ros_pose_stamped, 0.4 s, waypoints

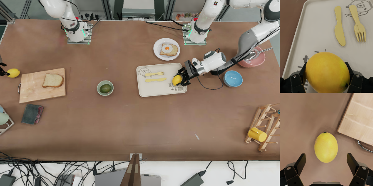R 373 -973 82, -6 8 -99, 85 53 -1, 88. L 438 303 34, 16 -72 -67, -99 -12 -11, 70. Camera 884 8 1035, -33 1 -95, 0 100 1
right_pose: {position: {x: 0.3730, y: -0.9729, z: 0.0817}, orientation: {x: -0.483, y: -0.874, z: -0.022, w: 0.047}}
right_gripper: {position: 0.0881}
left_pose: {position: {x: 0.4381, y: 0.3026, z: 0.0337}, orientation: {x: 0.669, y: -0.623, z: 0.335, w: 0.228}}
left_gripper: {position: 0.0705}

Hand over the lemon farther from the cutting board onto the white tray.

right_pose: {position: {x: 0.3712, y: -0.9723, z: 0.0556}, orientation: {x: -0.482, y: -0.874, z: -0.026, w: 0.048}}
right_gripper: {position: 0.0882}
left_gripper: {position: 0.0882}
